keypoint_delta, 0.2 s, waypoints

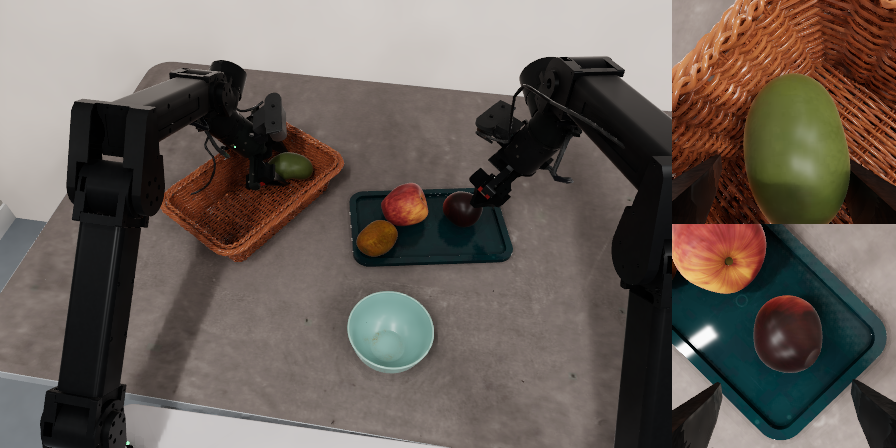R 248 619 571, -28 95 16, 68 8 73, 77. L -102 689 696, 54 82 19, 5 20 -98, 67. Camera 722, 0 78 63, 100 0 0

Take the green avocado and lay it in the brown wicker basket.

R497507504502500503496499496 L498489498501502497500500506
